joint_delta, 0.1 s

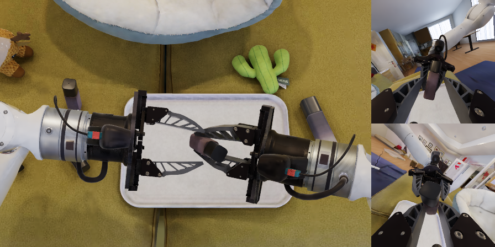R joints -83 -52 80 -72 17 -46 67, 442 -130 148, 31 94 -15, 80 -17 58, 24. L joints 57 -78 -58 -50 -17 -34 -78, 432 -111 164, -12 -99 -10, -91 15 -38, 43. Camera 117 -82 895, 44 -2 -90, -5 -100 0

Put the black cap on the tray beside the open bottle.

R516498493497475520499487 L496541491463505527492501
